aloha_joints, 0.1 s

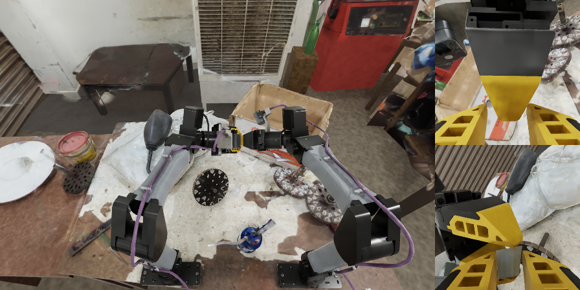R joints 12 88 74 -21 -57 19, 356 -7 287, 25 92 -31, 56 -40 -72, 20. L joints -14 88 75 -23 56 69, 357 5 285, 25 -91 -34, -81 -1 -58, 34. Camera -106 60 840, 62 2 -78, 2 -100 -1
[-0.236, 1.543, 1.313, -0.401, 0.969, 1.206, 0.36, 0.216, 1.534, 1.296, -0.370, -1.001, 0.336, 0.21]

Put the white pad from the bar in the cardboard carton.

[-0.236, 1.543, 1.313, -0.401, 0.969, 1.206, 0.31, 0.214, 1.532, 1.299, -0.373, -1.018, 0.320, 0.17]
